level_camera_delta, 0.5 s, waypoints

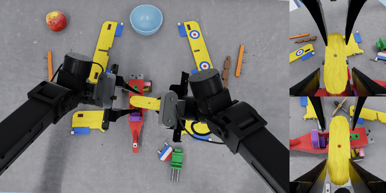R 45 604 183, -60 74 31, 15 -28 95, 31. L -22 606 195, 89 46 0, -16 32 -93, 43. Camera 766, 0 95 32, 100 0 0

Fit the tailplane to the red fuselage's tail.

R500500500500500500489 L500501500500499500476
